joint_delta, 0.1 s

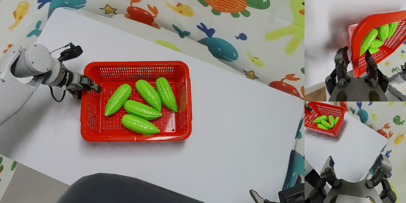R joints -126 -63 126 -132 -41 -42 41, 307 -287 217, 68 53 -51, 62 -79 0, 121. L joints 71 -45 -74 -86 6 22 -73, 392 297 82, 13 -49 -86, 33 -80 50, 50. Camera 197 8 1013, 24 9 -97, 36 -93 0

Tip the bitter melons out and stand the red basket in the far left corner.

L490513528505473499520458
